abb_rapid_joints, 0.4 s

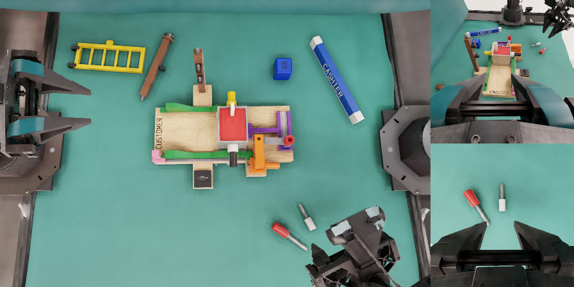R joints 49 7 27 -22 65 126, -197 -208 72, 33 16 -93, 41 -91 -2, 42. L joints 5 -64 65 -1 20 1, 23 216 248, 8 -93 -35, -100 -9 0, 40. Camera -130 10 673, 22 0 -98, 0 -100 0
T_ROB_R: MoveAbsJ [48.7,7.2,27.2,-21.6,65.2,126.0], vmax, fine, tool0;
T_ROB_R: g_MoveTo 41.8;
T_ROB_L: MoveAbsJ [4.9,-64.4,64.7,-1.0,20.4,1.3], vmax, fine, tool0;
T_ROB_L: g_MoveTo 39.7;

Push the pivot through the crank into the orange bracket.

T_ROB_R: MoveAbsJ [49.1,7.8,27.5,-22.2,65.4,126.4], vmax, fine, tool0;
T_ROB_R: g_MoveTo 42.6;
T_ROB_L: g_MoveTo 40.3;
